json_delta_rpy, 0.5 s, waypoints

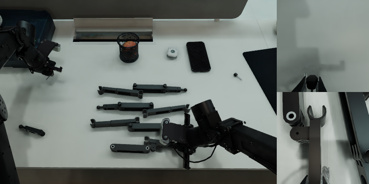R 240 -96 24, 5 60 -80, 100 -8 0, 11. L 493 373 46, 20 -6 -98, -31 -95 0, 12. Camera 11 -12 724, 52 4 -85, 6 -100 -1

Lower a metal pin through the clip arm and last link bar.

{"right": {"position": {"x": -6.7, "y": -4.4, "z": 2.5}, "rotation": {"roll": -0.2, "pitch": -0.2, "yaw": -2.5}, "grip": 0.00}, "left": {"position": {"x": -77.5, "y": 13.1, "z": -8.0}, "rotation": {"roll": 0.3, "pitch": 0.1, "yaw": -28.3}, "grip": 0.00}}
